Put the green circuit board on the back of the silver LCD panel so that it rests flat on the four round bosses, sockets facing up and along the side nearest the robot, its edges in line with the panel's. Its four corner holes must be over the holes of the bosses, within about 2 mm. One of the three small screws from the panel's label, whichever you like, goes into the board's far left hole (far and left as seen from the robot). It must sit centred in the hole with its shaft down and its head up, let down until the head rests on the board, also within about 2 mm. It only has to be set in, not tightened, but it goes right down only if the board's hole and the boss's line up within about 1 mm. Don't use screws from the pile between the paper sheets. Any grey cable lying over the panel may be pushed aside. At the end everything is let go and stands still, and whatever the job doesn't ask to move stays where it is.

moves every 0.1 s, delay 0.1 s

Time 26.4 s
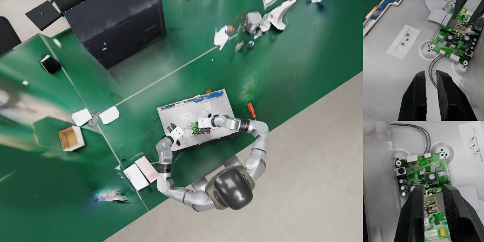C585 R526823273440579493493503600017e594777264 L504816268551571549568501427010e484779199

R484501516499520491500 L492495494
R484501517499520491500 L492495494
R483501517500520491500 L492495494
R482502517500520492500 L491495494
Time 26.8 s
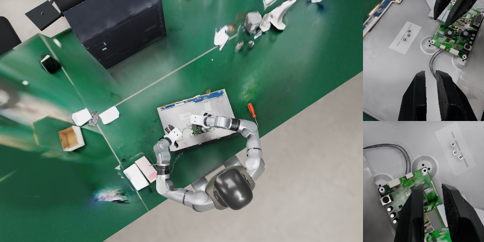C585 R519824278448585506516503599017e582780265 L501814266551571549568501427010e483778198

R482503517499519492500 L492495494
R489501514500513494500 L494497495
R491503512500508496500 L495498496
R491503511501504498500 L497498498
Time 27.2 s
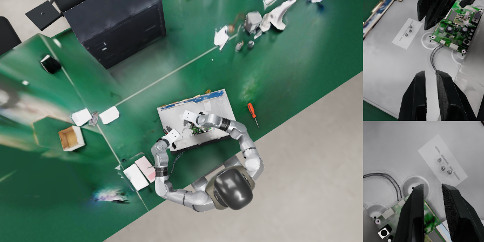C585 R513826282457589513535503594017e570780263 L499813264551571549568501427010e482777196

R487503509502503499500 L496498498
R490503508 L496498498
R491502507 L497498498
R492500506502501500500 L497498498
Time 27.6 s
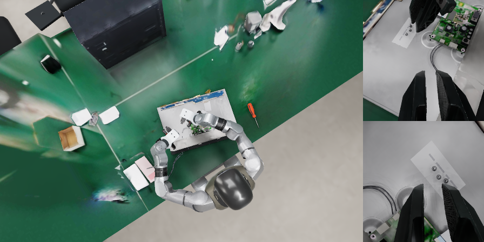C585 R511828284460590515539502592017e566778262 L498812264551571549568501427010e482777196

R492499505 L498498498
R492498505 L498499498
R492498505 L498499499
R492498504502500500500 L498499499
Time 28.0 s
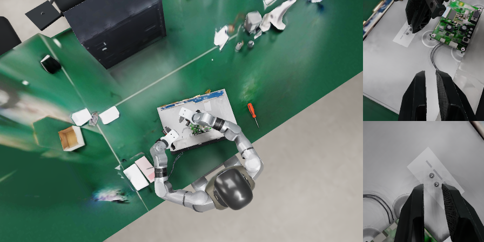C585 R509829286460590516541502591017e564777262 L498812264551571549568501427010e482776195

R494497504 L497499499
R495496503 L498499499
R497496503
R496495502
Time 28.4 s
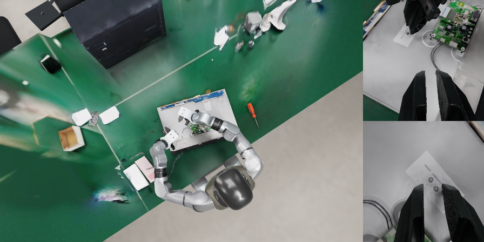C585 R508830286461591516542502591017e562776261 L497812263551570549568501427010e482776195

R496495501
R496495502
R497496501
R498497501
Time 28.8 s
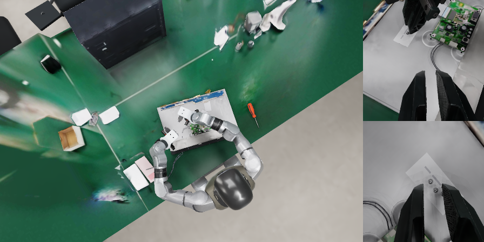C585 R508829287460590517542501591017e562776261 L497812263551570549569501427010e482776195

hold
hold
R499501500500500500492
R499503500500500500492
R499504501500500500495
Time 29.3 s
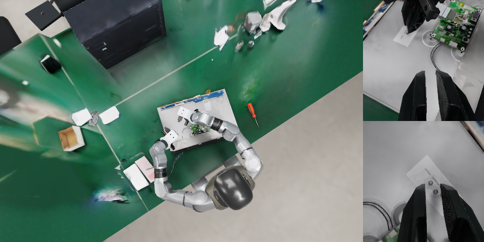C585 R507829287460590517541501591012e561776261 L497812263551570549569501427010e482776195

R500505501
R500506501
R500506500
R501505500
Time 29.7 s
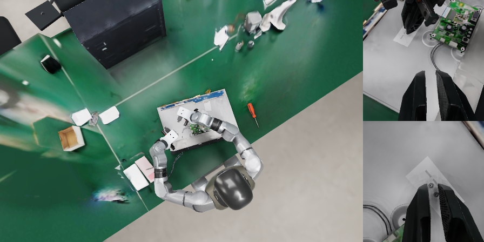C585 R507830287460590517541501591009e561776261 L497812263551570549569501427010e482776195

R501503500
R502503500
R502503499
R502502499
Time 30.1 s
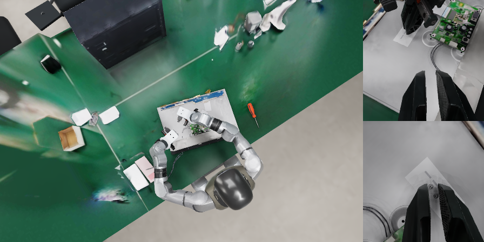C585 R507831287460590517541501591009e561776261 L497812263551570549569501427010e482776195

R502502499
hold
hold
hold
hold
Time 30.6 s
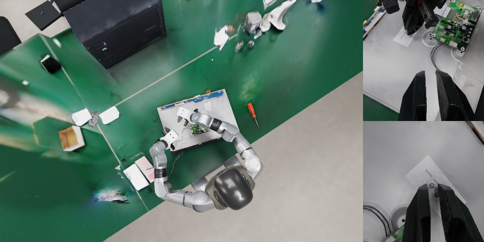C585 R507831287460590517541501591009e561776261 L497812263551570549569501427010e482776195

hold
R500501501
hold
hold
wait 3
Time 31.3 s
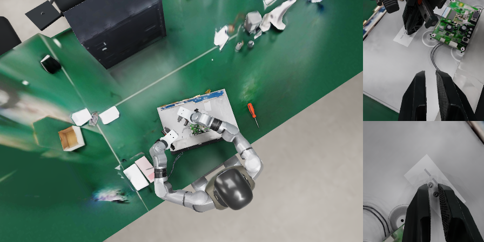C585 R507831287460590517541501591009e561776261 L497812263551570549569501427010e482776195

hold
hold
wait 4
R500500500500499500490
R500500500500499500490
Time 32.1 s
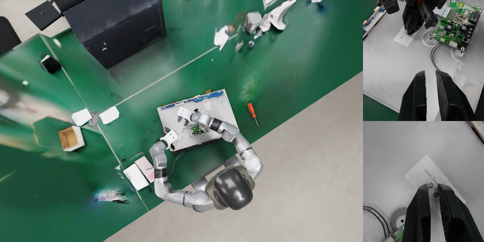C585 R507832287460590517541501591005e561776260 L497812263551570549569501427010e482776195

hold
hold
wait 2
R501487500497501504499 L502495503500498493500
R502474500494501508499 L503491505500496486500
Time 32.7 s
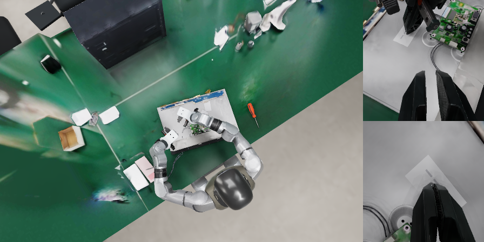C585 R507831287460590517540501591001e562776261 L497812263552570549569500427010e482777195

R501470498490500514499 L504488507500494481500
R500475493487499517499 L504488507500493479500
R500480493486499519499 L504488507499493479500
R498479494486499520499 L504489507499494479500
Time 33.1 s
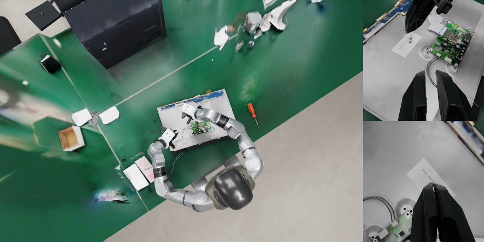C585 R509823288448585509541516590001e569776264 L498808266561558553572486432010e483778196

R498479495486499521499 L504490507500494479500
R498479496486500521499 L504490507500494479500
R499480496486500521499 L504490506500494479500
R499479496487500521499 L504490506499494479500
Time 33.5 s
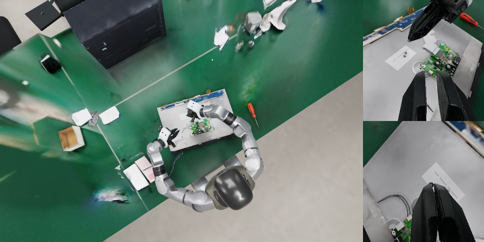C585 R509818287431572496534538586001e576778265 L499805268569542558572467438010e484780198

R501480497487500521499 L505490506499494479500
R501480497487500521499 L505490506499494479500
R502480498486501521499 L506490506500494479500
R503480499486501521499 L505491506500494480500
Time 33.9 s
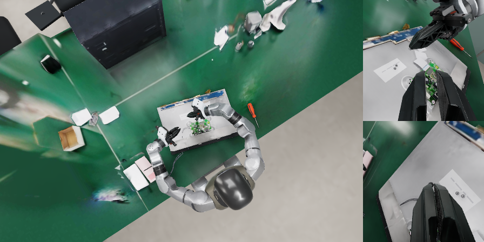C585 R510812285417553486523557579001e581780265 L501802270573526564566450444010e486782199

R504480500486501521499 L506491506500494480500
R505480500486501521499 L506490507500494480500
R506481500486502520499 L507490507500494479500
R506481499486502520499 L507490507500495479500
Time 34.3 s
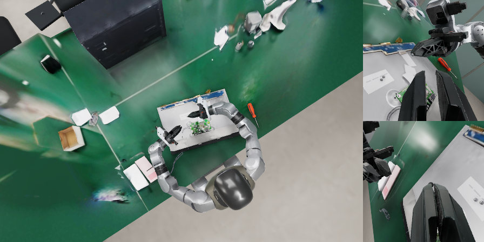C585 R511807284407531479509573568001e584783264 L502800272571509570557435450010e488786199

R506480498486502521499 L508491507500495479500
R505480497486501521499 L508491508499495479500
R505479496486501521499 L509491508499494479500
R505480497487501520499 L510490508500495481500
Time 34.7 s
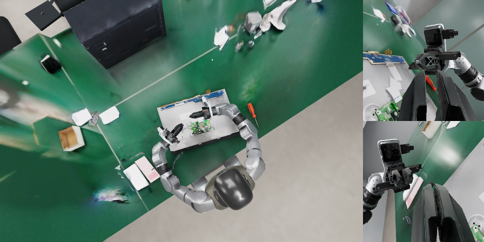C585 R513802283403506478492582556001e585785262 L504798275565492575543422455010e491790199

R505485498491501515499 L509491505501497487500
R502488499493501511499 L509492505501499492500
R501490498494501508499 L510495505501500494500
R500490497494501507499e500509493 L512496505501501495500e510507505
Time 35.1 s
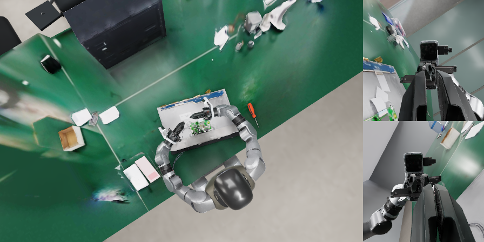C585 R513798282403490478480585548001e585788260 L506795277559483579533416457010e494793199

R501491497495501506499 L511497504500501496500
R500492497497501505499 L509498504500500497500
R501493499497501504499 L508498503
R501494497497500505499 L510498503500501497500
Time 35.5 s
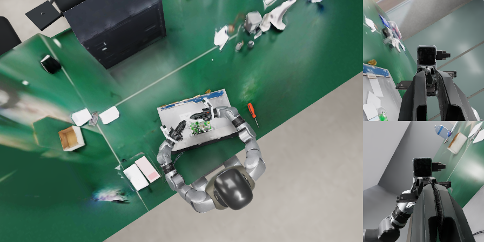C585 R513795281404483480475586545001e585790259 L507795278557480580529414457010e496795200

R501493497496500505499 L510498503
R501495498497500504499 L509497502
R501495499498500503499 L508498501
R501498499 L507498500
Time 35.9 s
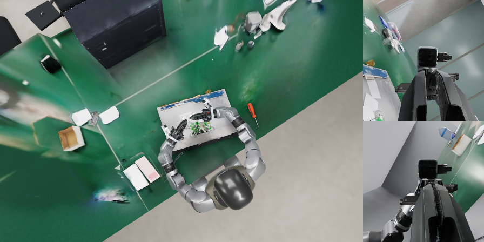C585 R513794280404480480473586543001e585790258 L508795279556479580528414458010e497795200

R501498499 L507498500
R501497500 L507498500
R501497500 L507498500
R501498500 L506499500
L504500500
L502500500
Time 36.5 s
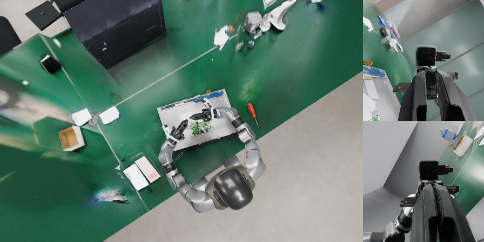C585 R513793280404478480472586542001e585790258 L510794279556478580527414457010e497796201

hold
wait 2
L502499501500499499500
L504498502
L504498502
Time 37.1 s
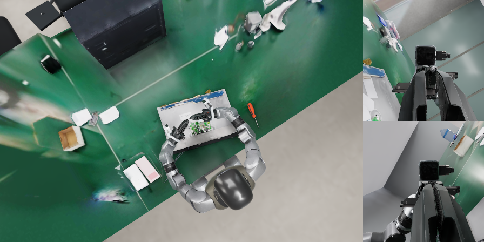C585 R513793280404478480471586542001e585790258 L511794279557478579527414457010e498796201

L502499502
L503501503
L503501503
L501501502
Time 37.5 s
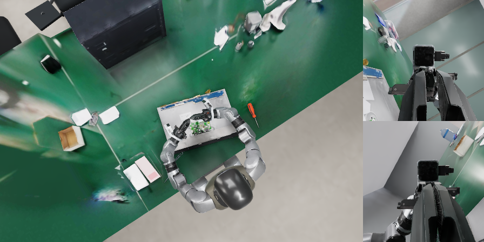C585 R513793280405478480471586542001e585790258 L513793280557478579526414457010e499796201

hold
hold
hold
hold
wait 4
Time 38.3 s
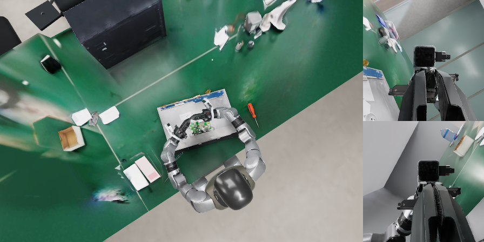C585 R513793280405478480471586542001e585790258 L513793281556478580527414457010e499796201

hold
L500500500501500500490
L500500500501500500490
hold
hold
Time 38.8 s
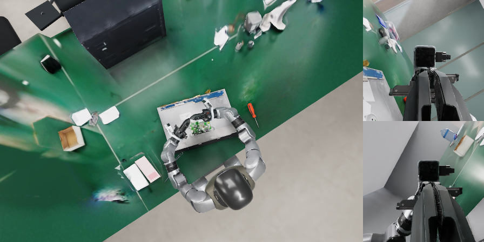C585 R513793280405478480471586542001e585790258 L513793281556478580527414457004e499797201

hold
hold
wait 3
R500500500500500500514
R500500500500500500509
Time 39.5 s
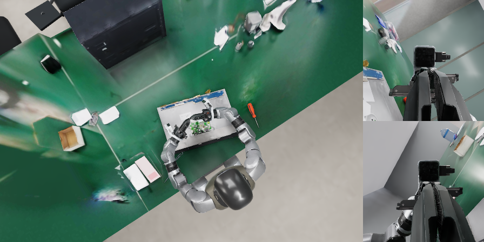C585 R513793280405478480471586542002e585790258 L513793281556477580527414457004e499797201

R500500500500500500505
hold
hold
hold
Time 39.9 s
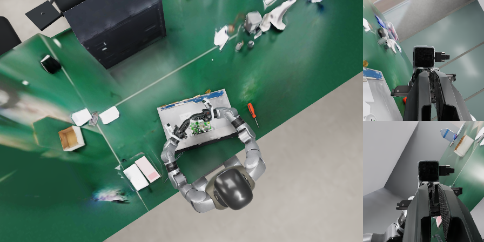C585 R513793280405478480471586542009e585790258 L513793281556477580526414456004e499796201

R507500504
R514500509
R519506509503501499500 L501506498498502507496
R520513506507501498500 L501512497496504514496
R515514502512500498500 L502516496495506519496
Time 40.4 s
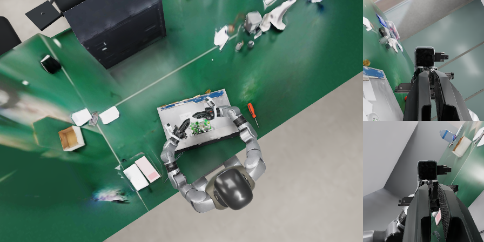C585 R518794283404478481472586543009e587789259 L512795281557480580530415457004e498796201

R511515501514500496500 L503515495495507520496
R508514499515501496500 L503515495494506520496
R508513499516501496500 L503515496494506520496
R506510498517500497500 L503514497494506521496
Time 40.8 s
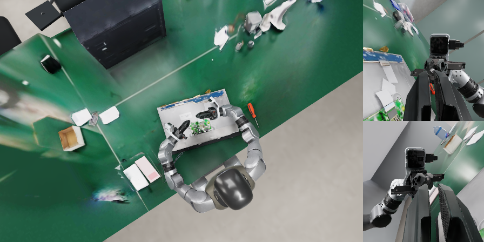C585 R522799283403485479475580555009e589790258 L513800279566500575546421460004e495792202

R506510498517500496500 L501514497494506521496
R506510497517500496500 L501514497494506521496
R506510498517501496500 L501514498495506520496
R505510498517501496500 L500514498494506520496
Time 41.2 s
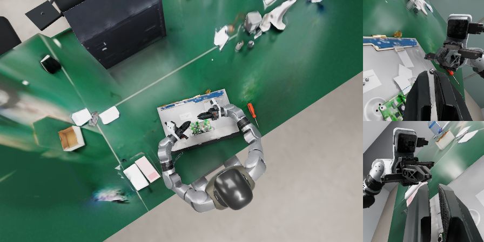C585 R524803282403493477479569569009e592790257 L514804278569521569561432460004e492789203

R504510498517501496500 L499514498494506521496
R504509498517500496500 L499513498494505521496
R505510498517500496500 L499514498494505521496
R505510498517501496500 L499513498495505520496
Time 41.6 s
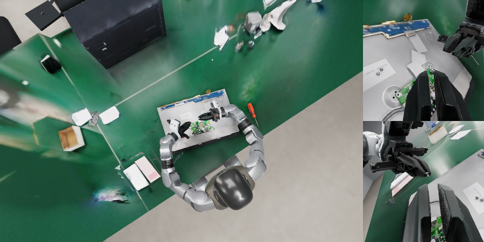C585 R525806281403501477482556581009e595791255 L515808278566542562573446458004e490785206

R505510498517501496500 L498513498495505521496
R505509498517501497500 L497513498495505521496
R505510499517500497500 L497513499494505521496
R505510498517501496500 L497514499494505521496
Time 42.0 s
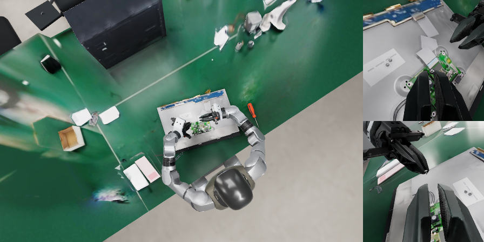C585 R526810280402508479485541590009e597792254 L515812277558561554581462455004e490781209

R505511498517501496500 L498514499494505521496
R505511497517500496500 L497515499495505521496
R504510498517500496500 L497514500495504521496
R505512497517500496500 L497515501495504521496
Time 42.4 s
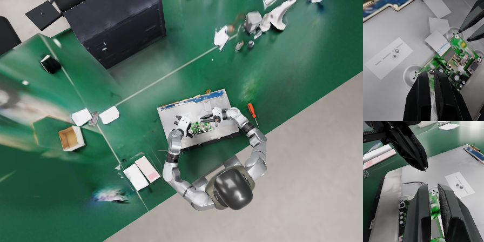C585 R528814279403516483487525596009e599793252 L516817276545577545584480450004e491778213

R506512497517501496500 L497515501495504521496
R505510498514501497500 L495516501496503516496
R504507498510500498500 L493514501497501510496
R503505499507500498500 L494511502499499506496
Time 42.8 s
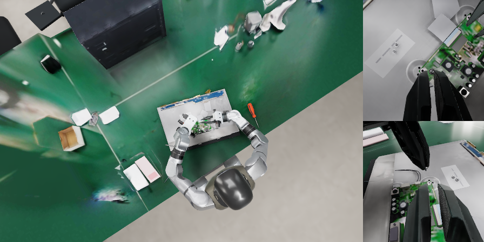C585 R529817278403522487488509599009e601793250 L517822276531587537583494445004e494776217

R503505499505500498500 L496507503500499505496e506506502
R503505498504500498500 L496505504501500504496
R503504499504500499500 L495505503500499503496
R503504499504500499500 L494504503
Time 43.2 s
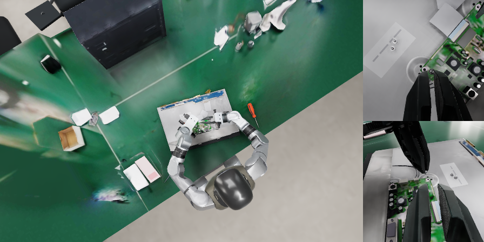C585 R530819278404524488489504599009e602794249 L516826276527589536583498444004e496778218

R503504499504500499500 L497504502500499502496
R503504499503500498500 L497505502500500503496
R502503499 L497503502
R502502499e499503497 L497501502
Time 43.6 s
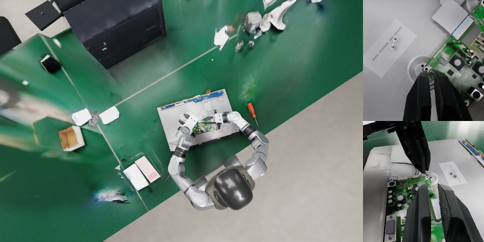C585 R530819278404525489489501599009e602794249 L516828276525590535583499444004e497778219

R502502500 L496499503
R502501500 L497498503
L497498503
L497498503
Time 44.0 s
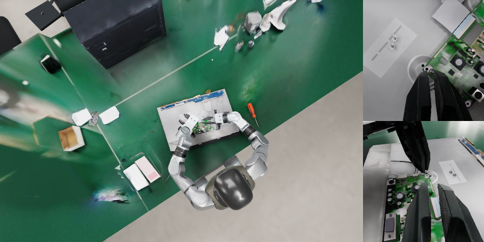C585 R530820278404525489489500599009e602794248 L516828276525590535582499443004e497778219

L497498502
L498498502
L499499501
hold
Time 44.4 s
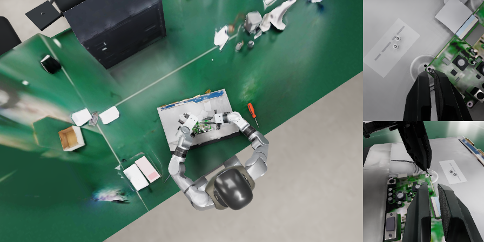C585 R530820278404526489489500599009e602794248 L515828276524590536583500444004e497778219

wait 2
L499500500
L499500501
L499501501
L499503501
L501504500
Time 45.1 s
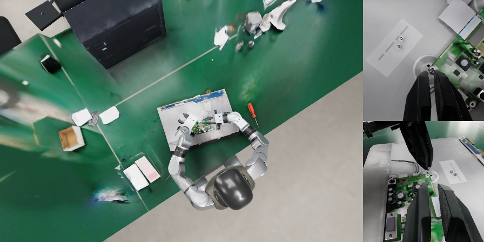C585 R530820278404526489489500599009e602794248 L515828277523590536583501445004e497778219

L501505499
L501506498
L501507498
L501505499
